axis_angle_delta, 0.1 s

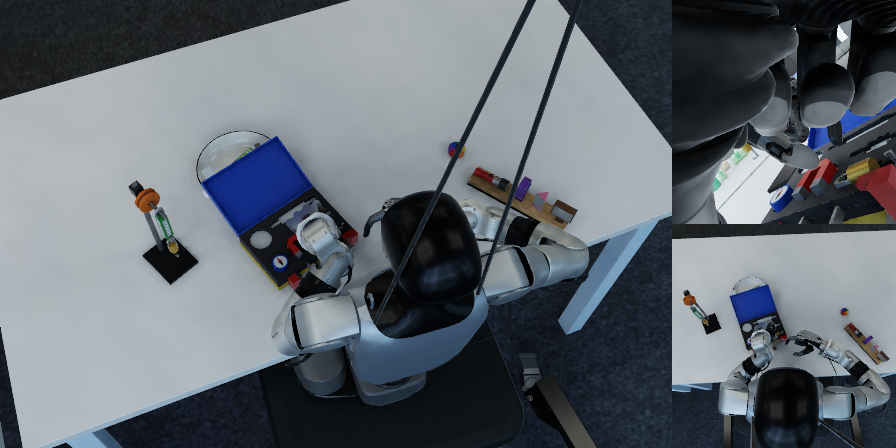R 196 -20 118, -54 80 -27, 71 60 35, 42, tips -38 68 132, -37 123 131, -32 75 77, -47 78 73, -57 80 60. L 271 52 76, 0 -58 -81, 94 27 -19, 26, tips 13 77 131, 11 116 130, 14 82 77, 29 84 75, 42 84 66. Camera -418 243 1305, 49 -14 -86, -28 -96 0

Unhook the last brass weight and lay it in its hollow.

right position: 0.0 0.0 0.0; rotation: 0.50 0.49 0.71 0.1; gripper: 4.5; thumb: 0.0 0.1 0.0
left position: -0.3 1.2 1.4; rotation: 0.26 -0.65 -0.72 8.5; gripper: 3.0; thumb: 0.0 0.1 0.0; index: 0.0 0.0 0.0; little: 0.0 0.0 0.0
